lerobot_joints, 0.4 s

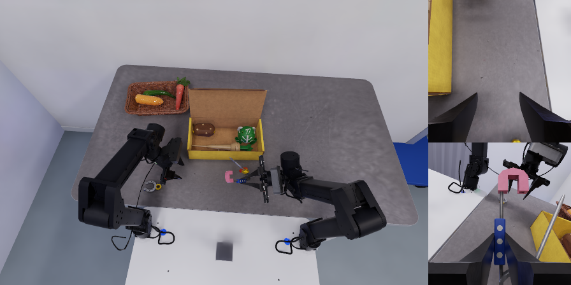R joints 22 81 20 28 -70 -53, 180 -55 105, -9 98 -20, 93 16 33, 14. L joints -9 77 52 -62 32 84, 205 183 99, -5 -54 -84, -100 4 3, 54. Camera -160 45 957, 50 2 -86, 7 -100 2
{"right_j1.pos": 21.5, "right_j2.pos": 81.2, "right_j3.pos": 20.3, "right_j4.pos": 27.6, "right_j5.pos": -70.1, "right_j6.pos": -53.4, "right_grip.pos": 16, "left_j1.pos": -8.9, "left_j2.pos": 77.1, "left_j3.pos": 51.9, "left_j4.pos": -62.2, "left_j5.pos": 32.5, "left_j6.pos": 83.9, "left_grip.pos": 61}

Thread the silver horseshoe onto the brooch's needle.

{"right_j1.pos": 21.5, "right_j2.pos": 81.2, "right_j3.pos": 20.3, "right_j4.pos": 27.6, "right_j5.pos": -70.2, "right_j6.pos": -53.4, "right_grip.pos": 0, "left_j1.pos": 3.6, "left_j2.pos": 73.7, "left_j3.pos": 48.4, "left_j4.pos": -67.8, "left_j5.pos": 24.3, "left_j6.pos": 96.0, "left_grip.pos": 69}
